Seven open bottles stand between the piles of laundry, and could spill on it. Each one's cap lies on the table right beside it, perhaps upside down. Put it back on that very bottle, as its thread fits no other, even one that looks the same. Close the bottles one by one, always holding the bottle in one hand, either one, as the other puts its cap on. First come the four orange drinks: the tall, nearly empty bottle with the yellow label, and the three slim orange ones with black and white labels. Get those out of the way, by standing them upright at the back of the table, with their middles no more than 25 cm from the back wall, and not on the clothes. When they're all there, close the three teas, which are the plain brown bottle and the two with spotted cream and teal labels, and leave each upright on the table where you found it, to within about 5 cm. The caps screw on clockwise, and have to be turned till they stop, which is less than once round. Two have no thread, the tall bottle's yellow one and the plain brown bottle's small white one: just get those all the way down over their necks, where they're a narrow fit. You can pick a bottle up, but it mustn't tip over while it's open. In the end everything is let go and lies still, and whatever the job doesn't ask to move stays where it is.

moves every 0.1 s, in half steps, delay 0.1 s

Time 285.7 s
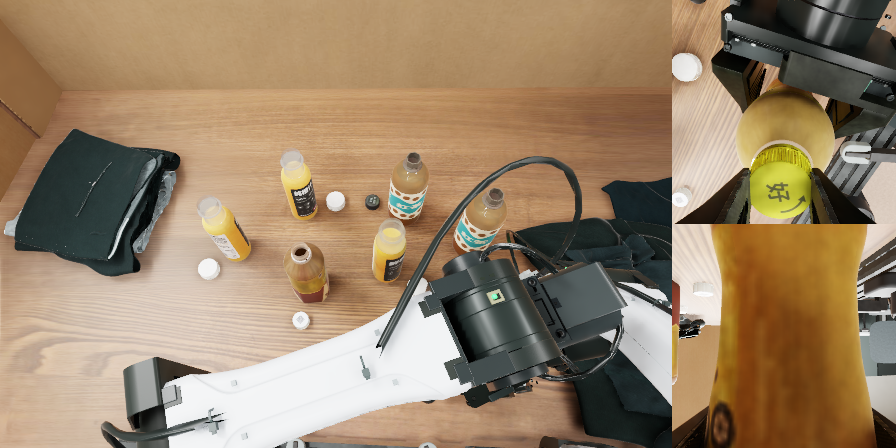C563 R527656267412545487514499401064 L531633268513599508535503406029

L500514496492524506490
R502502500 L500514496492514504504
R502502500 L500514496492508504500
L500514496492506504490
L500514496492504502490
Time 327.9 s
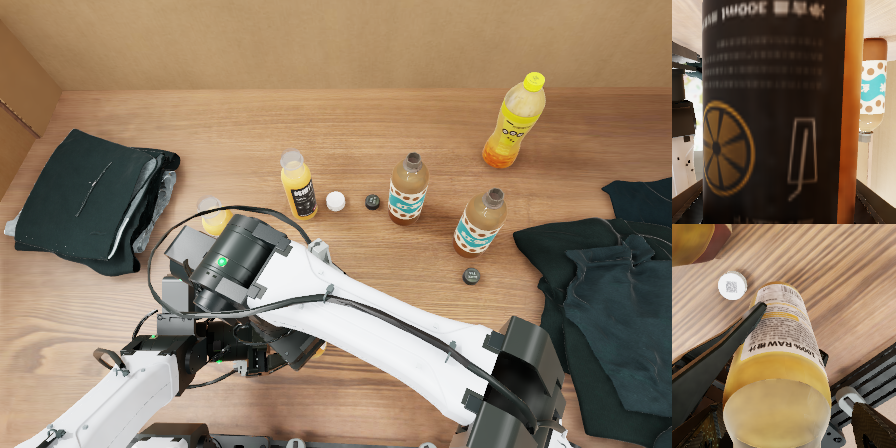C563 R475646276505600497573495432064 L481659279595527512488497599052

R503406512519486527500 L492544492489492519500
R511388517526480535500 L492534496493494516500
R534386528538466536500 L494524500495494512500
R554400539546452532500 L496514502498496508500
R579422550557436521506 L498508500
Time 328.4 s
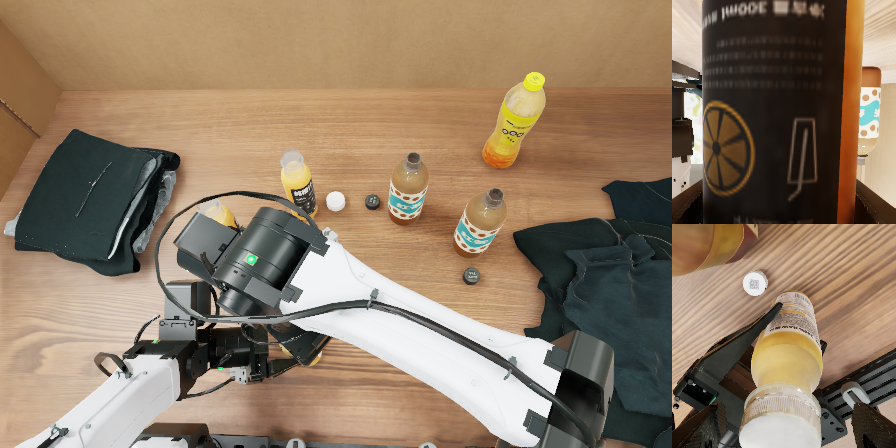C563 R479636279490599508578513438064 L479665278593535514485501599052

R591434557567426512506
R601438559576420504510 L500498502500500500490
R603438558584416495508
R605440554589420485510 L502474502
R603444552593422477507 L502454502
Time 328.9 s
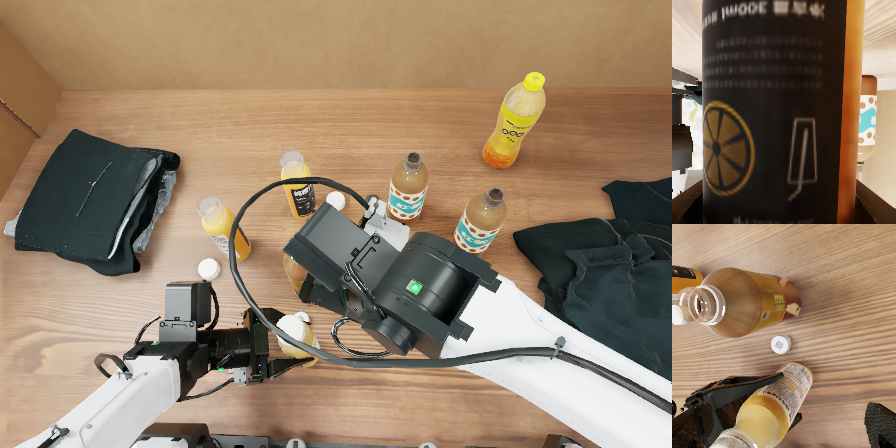C563 R496632291472587541591537483080 L479665277592537514484503599051

R603446548594430465505 L506430508506504498490
R601448547596436457500 L511416519512508497490
R592452539593446451500 L519414519512512497490
R588454533589456447500 L523416515512514497490
R567456522572466452500 L531404516510516497490
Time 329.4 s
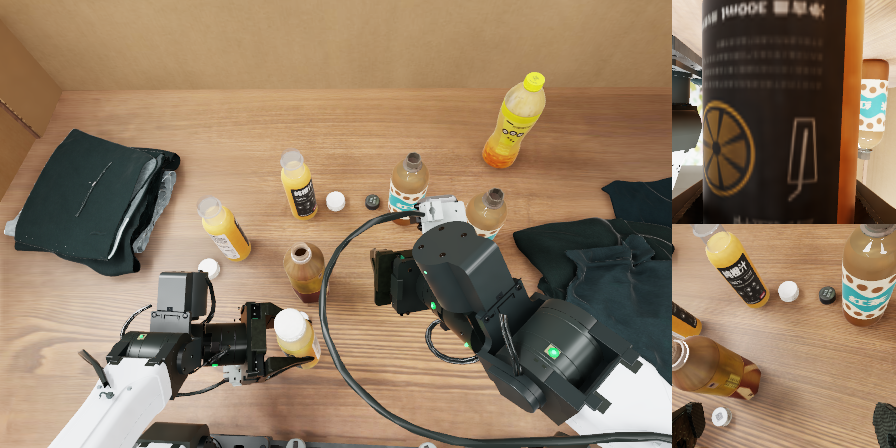C563 R515629302466560572594519529085 L481653277593537509489504599051

R551458515558476459500 L535392518508518498490
R526460507541482472500 L546370532508522498490
R516462501527486481500 L552358539508524498490
R508460500521490489500 L557356557508524496490
R506456498520492495500 L558358567508520496490
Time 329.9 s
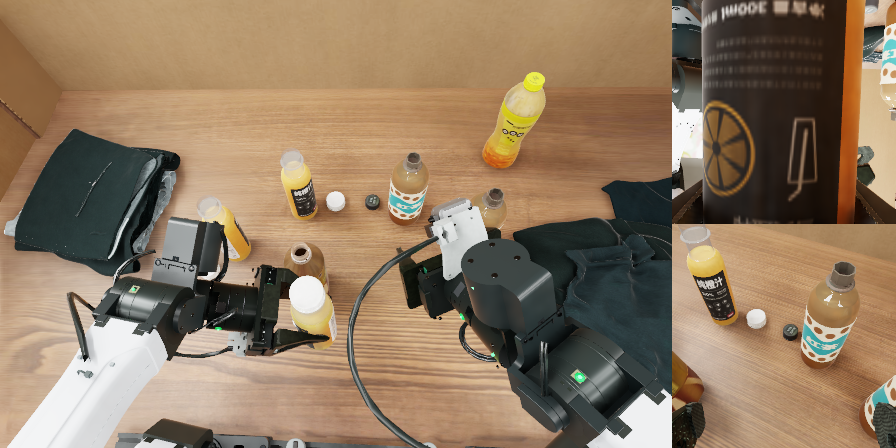C563 R521629305469553579592497538085 L490630282593537494505504600051

R504456498518494497500 L555374593508514496490
R502456496518494497500 L550388609508510496490
R502464498514496499500 L539418630508504496490
R500476500510498499500 L530438641508500496490
R500484502 L516458647508498496490
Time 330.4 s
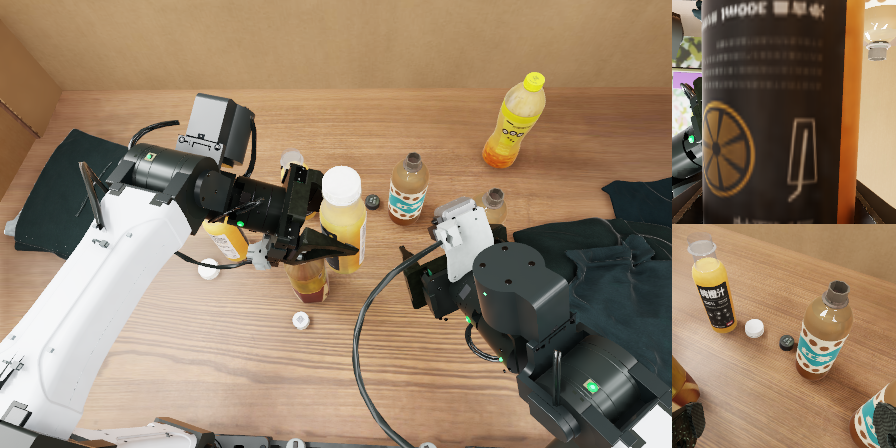C563 R521625304467547582591494541085 L500612306592537489510505599051

R500490502 L504468652508494496490
R500492500 L490478657512490495490
R500492500 L484482655510490495490
R498494500 L474492650510488495490
R498494500 L466502648512484495490
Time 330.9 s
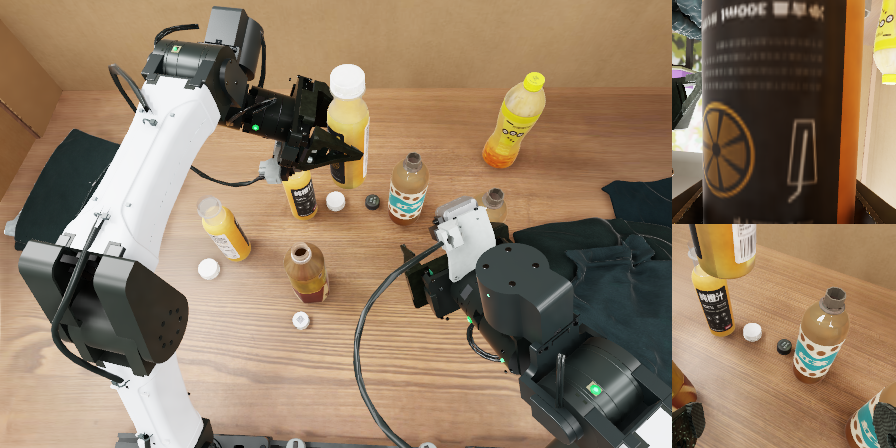C563 R522625304467547582591493540085 L500611339593537496502505600051

R498496500 L449518631508482496490
R498494500 L436530614504480496490
R498496500 L419548599502478498490
R498496500 L409560593502478498490
R500496502 L404572585504480498490
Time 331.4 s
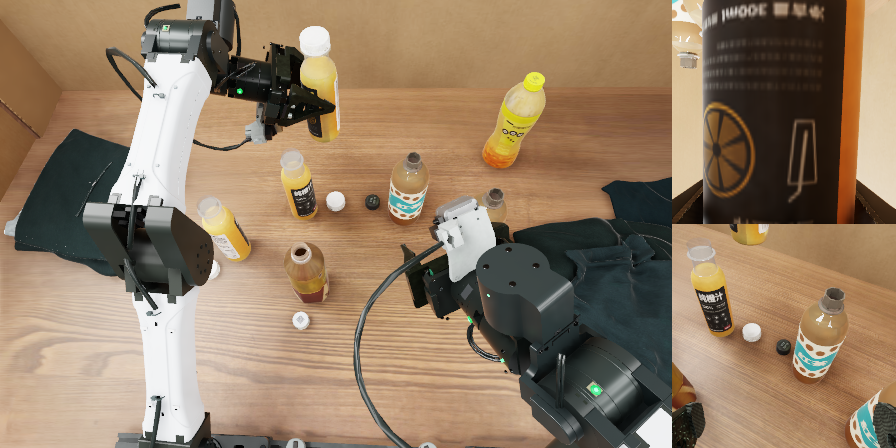C563 R522625304468547582591493540085 L488620362593537509489503599051

R500496502 L404584579506480498490
R498496500 L406592569504482498490
R498496500 L407602555498484498490
R498496500 L415606549496486498490
R500496500 L422606544500486498490
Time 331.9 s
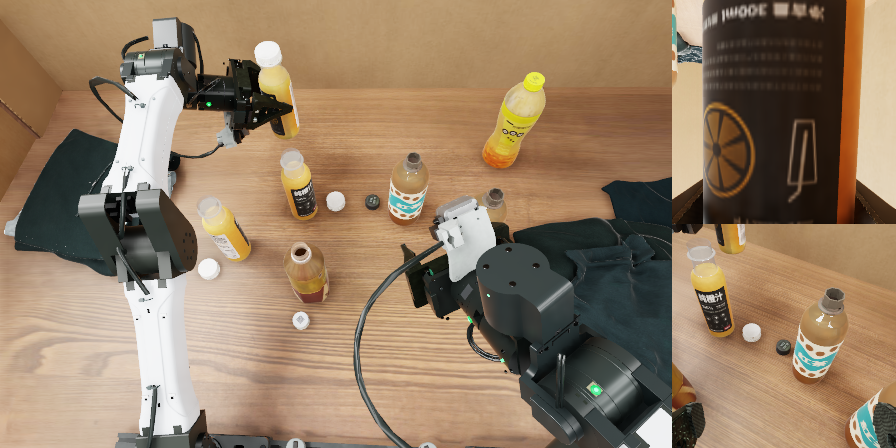C563 R522624304468547582591493540085 L468639378590536523474502597051

R500496500 L442580533504490498490
L461558518502494498490
L480550507
L494554500
L498554496
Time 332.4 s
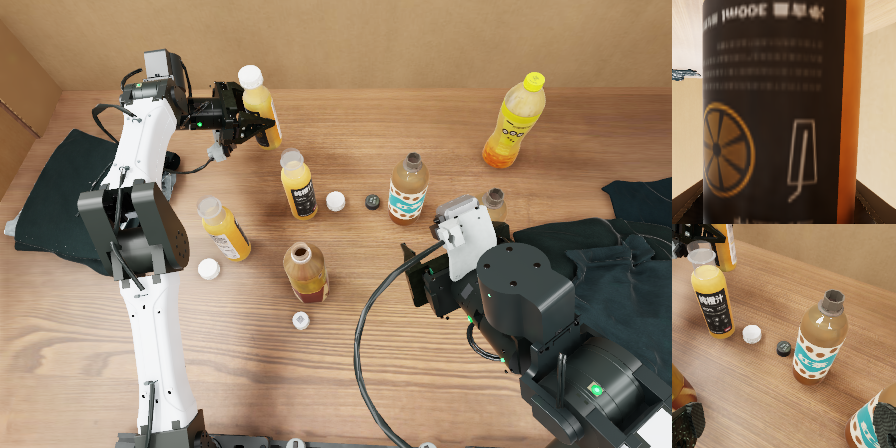C563 R522624304467546582591493540085 L458656384588536530468499595051

L498548496
L498540498
L498540498
L498530496
L498522496
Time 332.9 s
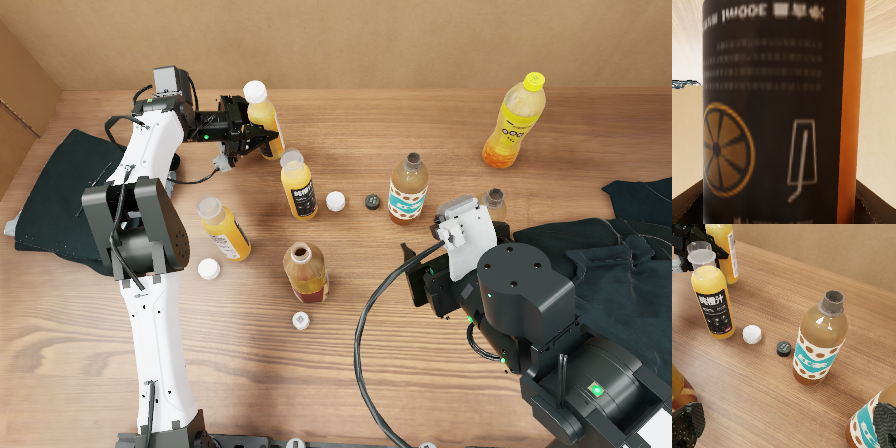C563 R522624304467546582591493540085 L458663384588536530468500595051

L498510498
L496506500
L496506498
L498506500
L496504500
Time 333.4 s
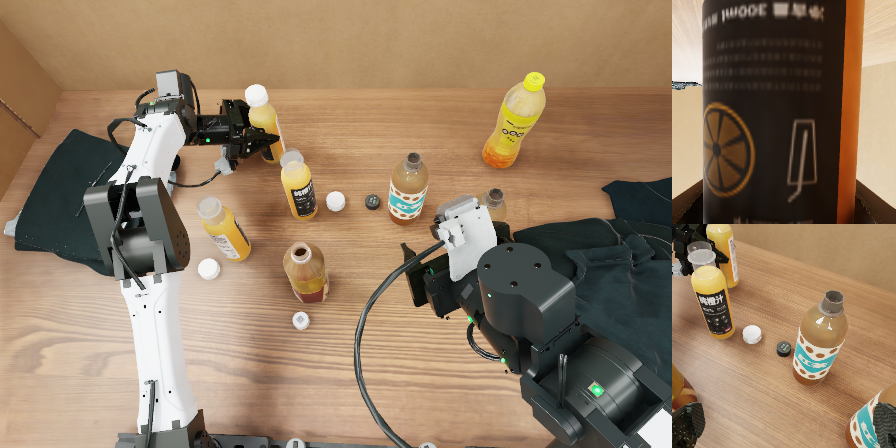C563 R522624304467546583591493540085 L458665383589536529468501595051

L496500500
L496496500
L498492502
L500490502
L502492502
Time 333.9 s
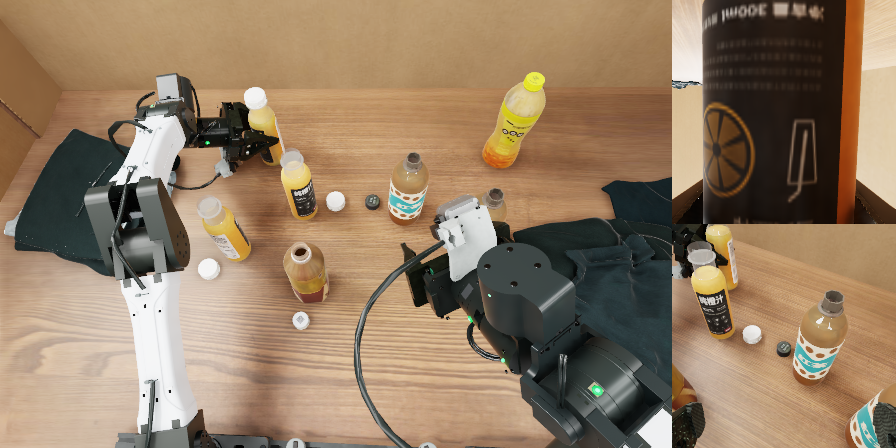C563 R522624304467546583591493540085 L458666383589535529468502595051

L500492502
R479512491498492502500 L500492502502500502534
R459524480496484508500 L500492502502500502534
R424548460491470515500 L500498502500498502520
R401582441483460517500 L498510500496496504500
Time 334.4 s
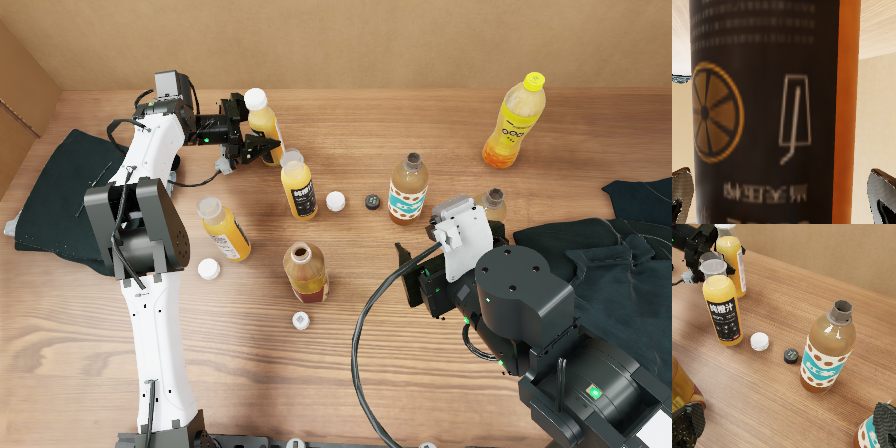C563 R518622304462542582590495543085 L458663384590533529470500595084

R386614424475452515500 L480506493496496506500
R379624418471450516500 L463500484492496504500
R377626413469450514500 L445490483498498506500
R381626408469450512500 L435476491508498508500
R383628408470450510500 L440480497512498507500
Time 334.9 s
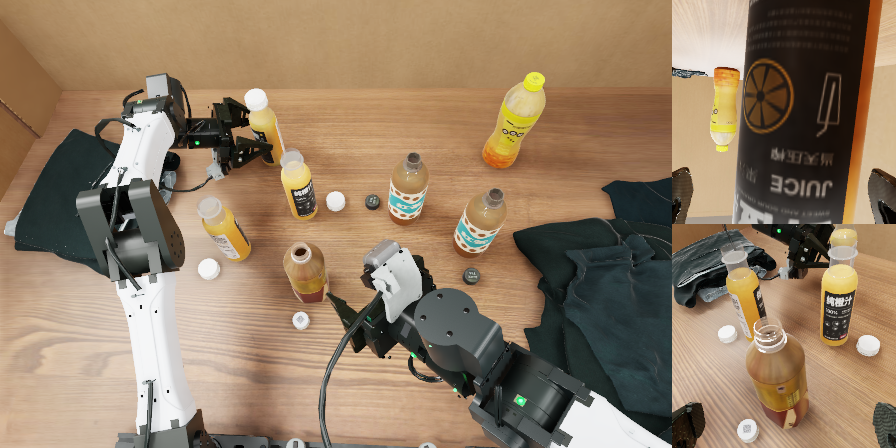C563 R492634292433538563572512569085 L453661380590535528468506595084

R385628410472448506500 L449502491504498506500
R384632420480448501500 L463506480485492513500
R382628430488448499500 L470500472469484522500
R379624456498456496500 L465482454472478546500
R369600483510462501500 L459452438482476565500
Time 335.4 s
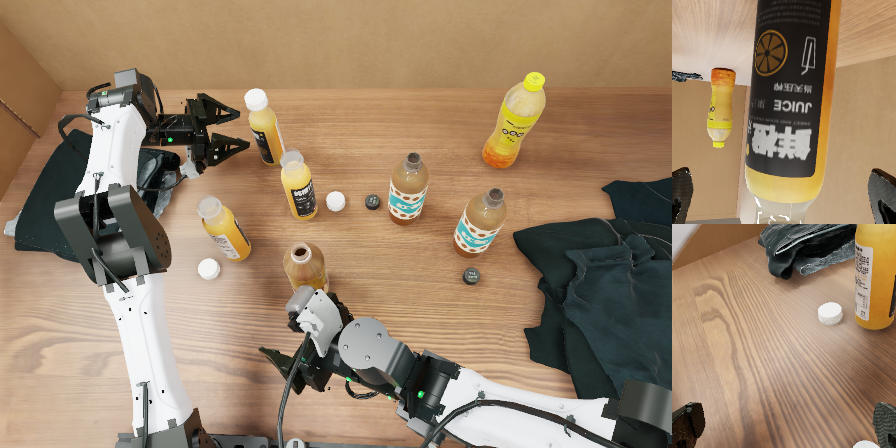C563 R462657280413535533543525587085 L444658375585544529462512592084

R373576525513484509500 L440440435512490581500
R385570552511504511500 L426456434533508590500
R418560571507526512500 L416498432539528592494
R446550583507542510500 L408532431537540594494
R478540579506550504500 L406540431537552594493
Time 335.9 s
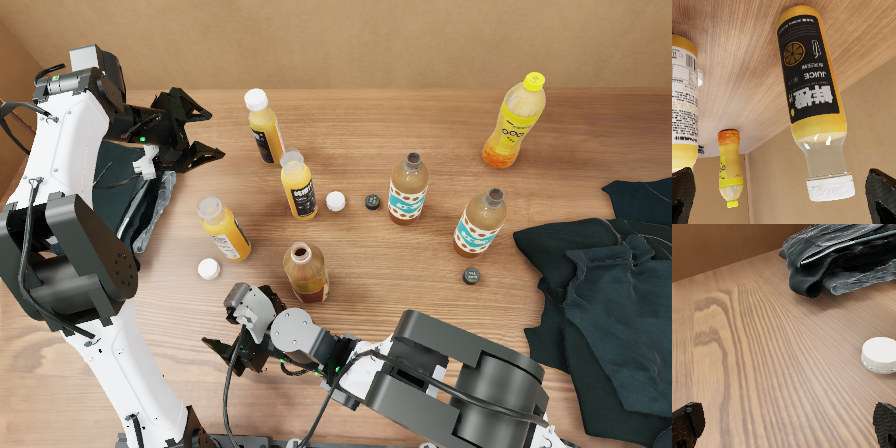C563 R439666289409522535540522589085 L435645363561570537466481592081

R494536574508552500500 L408530429537558594500
R509532564510550497500 L410514429535566594494
R515532557512548495500 L410508427531568594500
R523534551514548491500 L410510425525572597500
R525532547513546489500 L408514423519572597500
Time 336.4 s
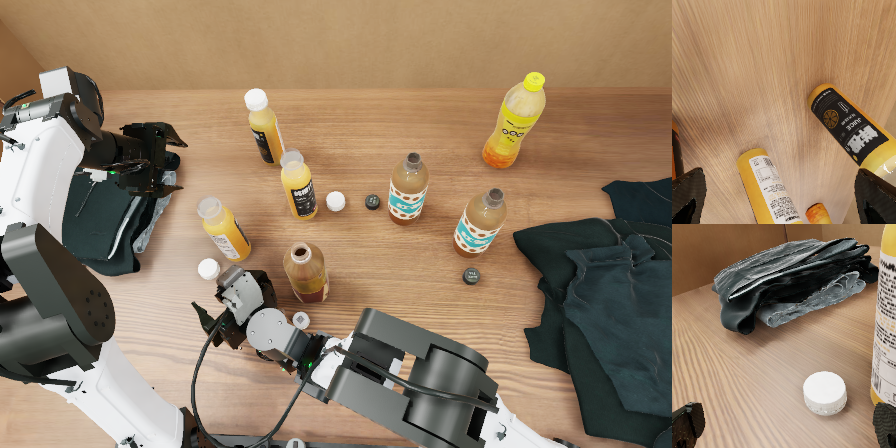C563 R435668304424515564565518574085 L419648348531587539524453585072

R528530545515546487500 L407518419511574598500
R528528543515546487500 L405520417503572598500
R532530542515546485500 L407524419497568592500
R532530540515546483500 L408528421493564589500
R534530538515546483500 L422528432488552575500
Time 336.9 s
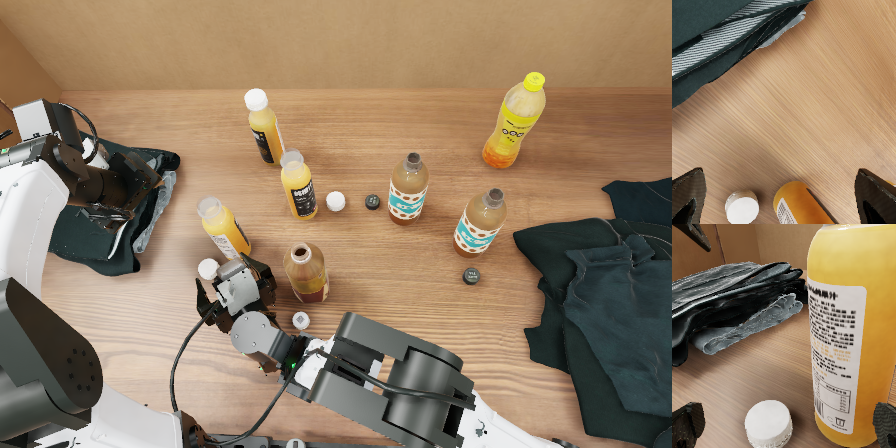C563 R437667313444509583583509555085 L405651335501591541576473558072

R536530536513546483500 L437524441485540561500
R536532528511540483500 L458516460488524541500
R533534522509536483500 L471508474491512527500
R527534511505524486500 L479504481493504518500
R520534501501516486500 L481504485495502514500
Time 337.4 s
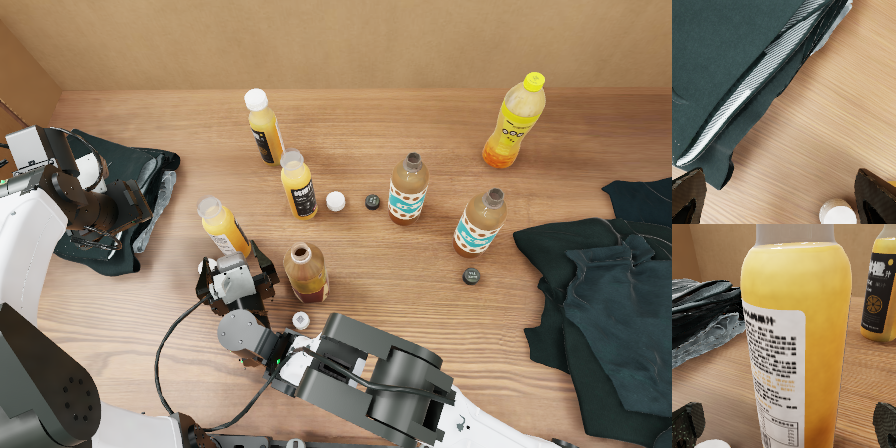C563 R441667319465504594594503535085 L399654329489592539590492544072

R516532495499508488500 L483502487497500512500
R510530493499504490500 L485502487497498510500
R508532494499502490500 L487502489498496508500
R508532494499502490500 L492502492498498506500
R506528494500502492500 L496502496
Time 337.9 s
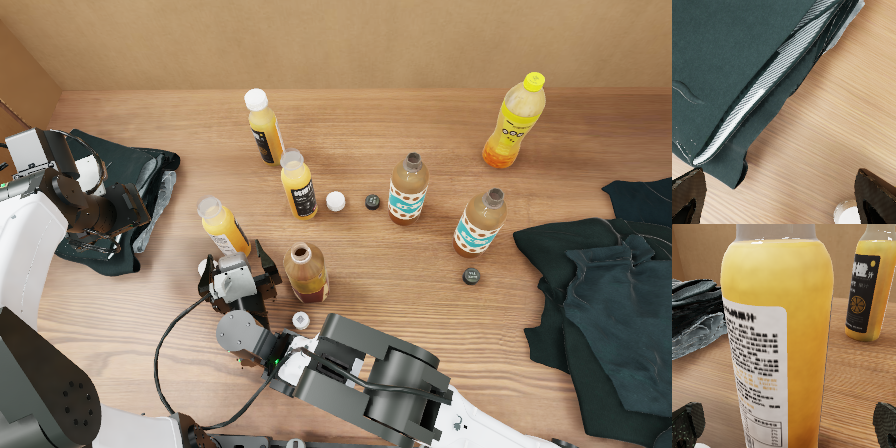C563 R442669319468504595595500532085 L397654327485591538590497544072

R506520494500500494500
R504510498
R504506498
R504506498
R504506500
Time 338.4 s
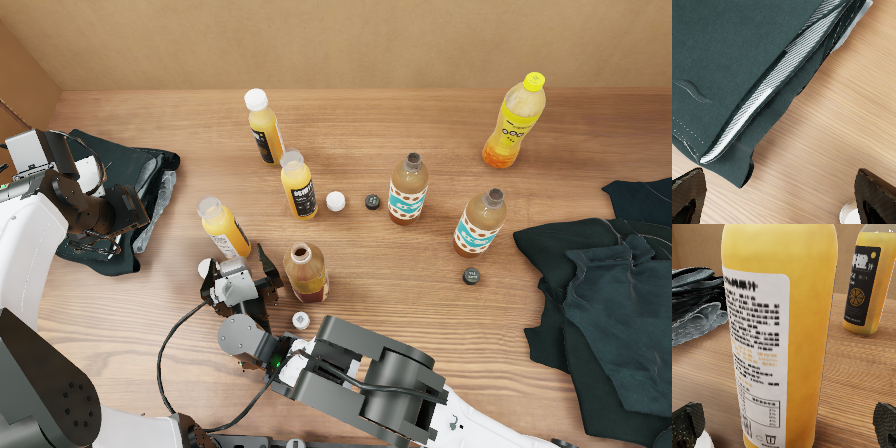C563 R442670319468504595595498532085 L397654327484591537590498544072

R504506500
R504506500
R504506498
R502504500
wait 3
R489494513
R477490525
R468488544
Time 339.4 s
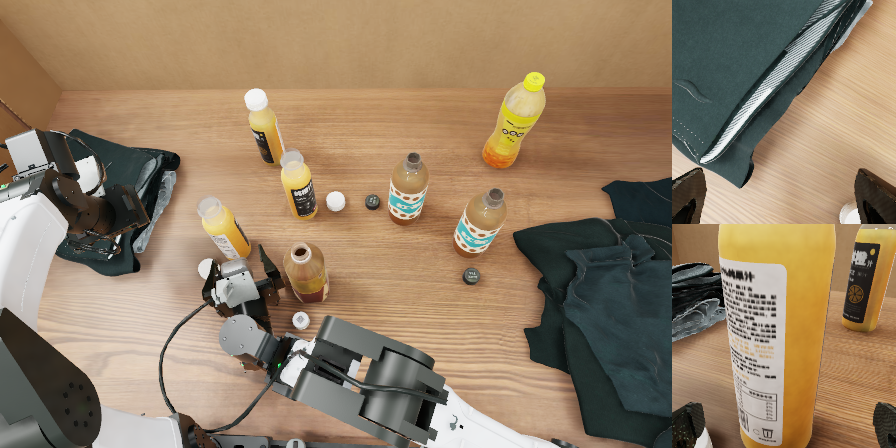C563 R442672319468506595595496532085 L397654327484591537590498544072

R463482558
R471482564
R477486559
R482488539500498502495
R485488523500498502495
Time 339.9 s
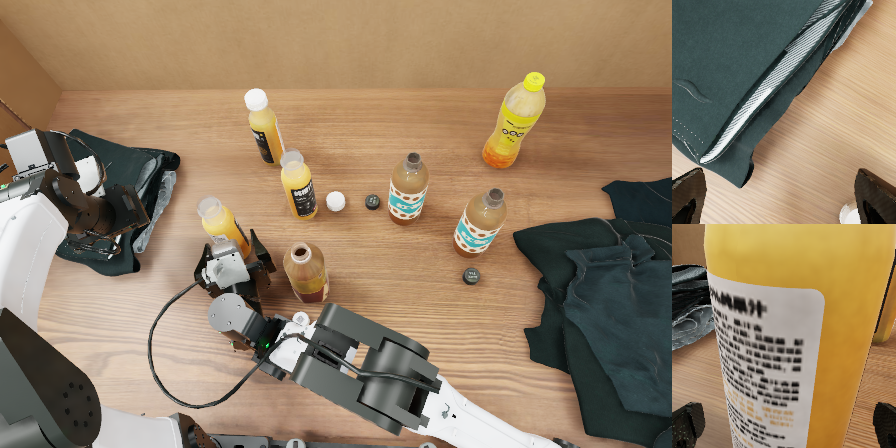C563 R438672328469506595595497531083 L397654327484591537590498544072

R487486515502498504491
R487484513502498504493
R489486513502498504491
R491484513502498504494
R493488510500500502491
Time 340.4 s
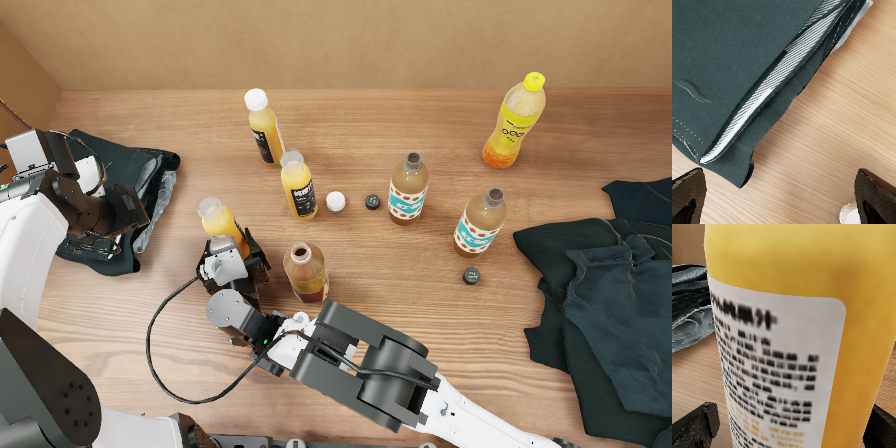C563 R437671328468505595595498532069 L397654327484591537590498544072

R498494508500500500493
R498496504500500502467
R500498502500500502470
R498498500500500502480
R498498500500500502480
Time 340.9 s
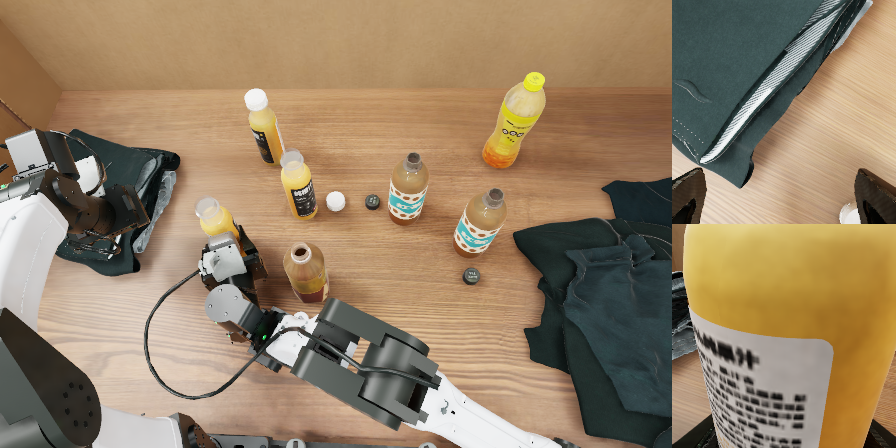C563 R437670329468506595595497532053 L397654327484591537590498544072

R498466500500500502481
R500438500
R504412500500496502490
R510388499502494504490
R508374492505488510490
R499362486507482516490
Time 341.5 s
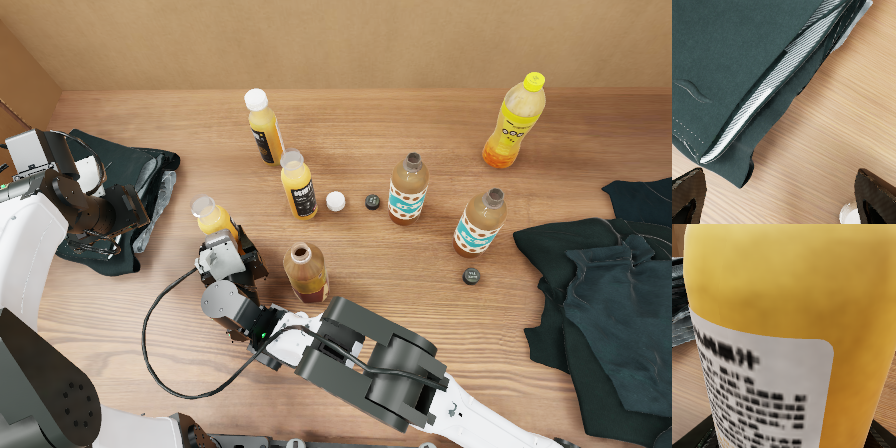C563 R437669329466512593593492535053 L397654327484591537590498544072

R484362469507468518490
R473372451507454516490
R466394436507442514490
R464408424507434514490
R465420412507430514490
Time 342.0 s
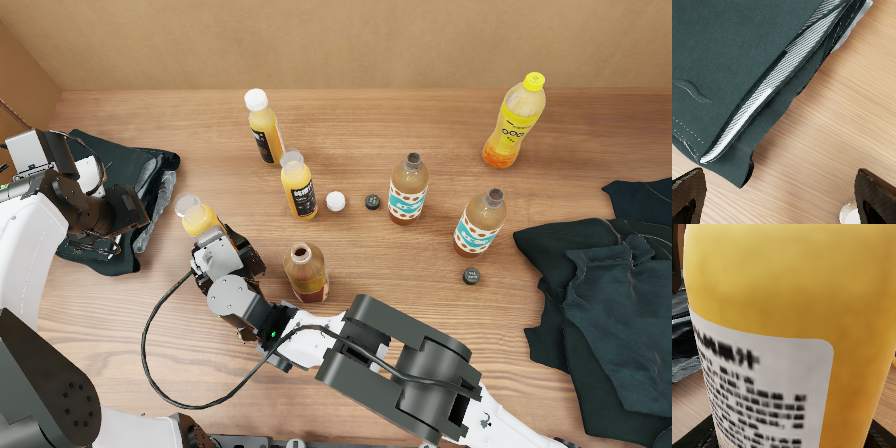C563 R434660322445512582583495556053 L397654327484591537590498544072

R467426404507428516490
R466434398507428516490
R468440396507428516490
R464452396507440516490
R460460396507452516490
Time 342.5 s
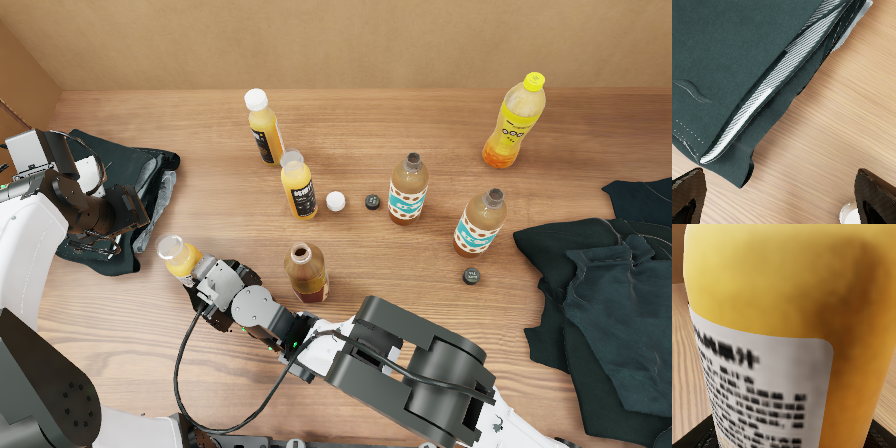C563 R428663305415514551552499585053 L397654327484591537590498544072

R465472416507470516490 L520498493492506504500
R472498427505482510490 L539494488486512507500
R483524449502490504490 L577500476474520507500
R494530472502494504490 L601500471468526508500
R497516488504498506490 L603526472466526500500
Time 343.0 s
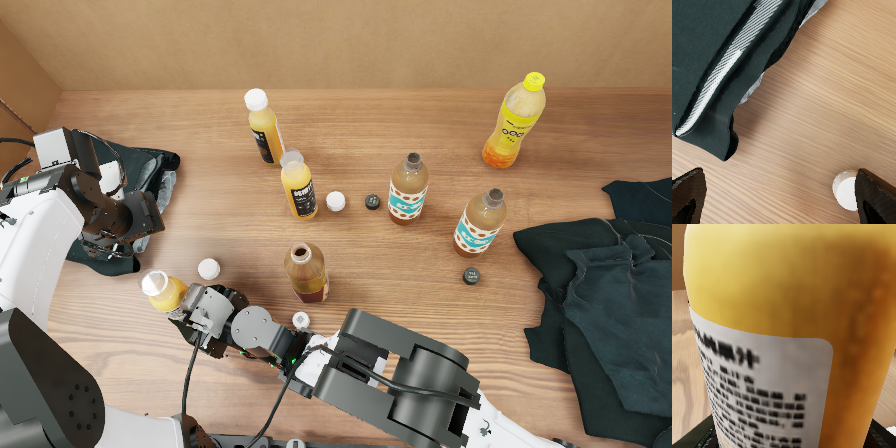C563 R423668293408511537538500593053 L409657322487596524594504534072

R498504492504498508490 L591550477468522492500
R496496492505498510490 L569580478467516486500
R494506492504498508490 L561604473463514480500
R494506492 L549592471469510482500
R496504492 L541570476479508485500
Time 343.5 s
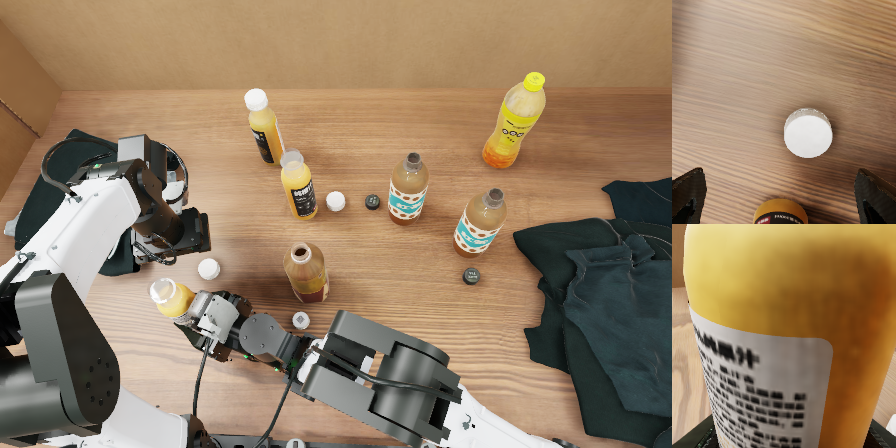C563 R422670293407506537537500593053 L423671317496600502598503520072

R499506490 L525538489489504491500
R499506490 L518520493494502494500
R499506490 L512512497496502496500
R499506490 L510510497
R500506492 L508510498
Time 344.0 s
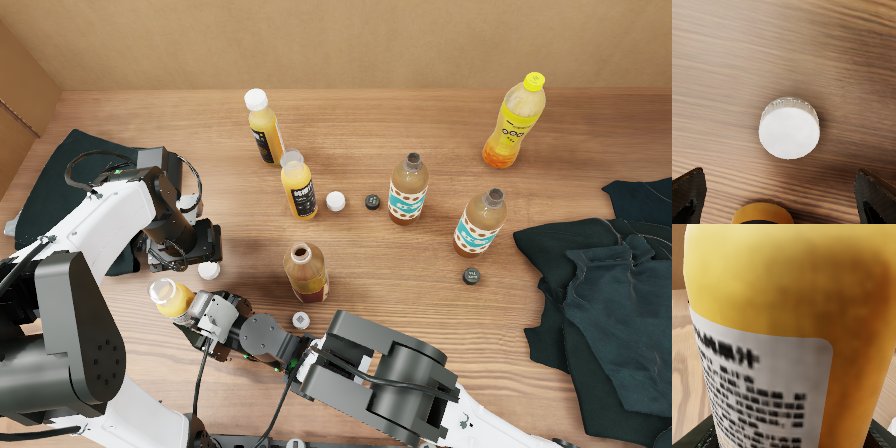C563 R422670293407505537537500593053 L425675316498600500598502518072

R500506494 L508510498
R500504494 L508510498
R500504494 L506506498
R500504494
R500506494
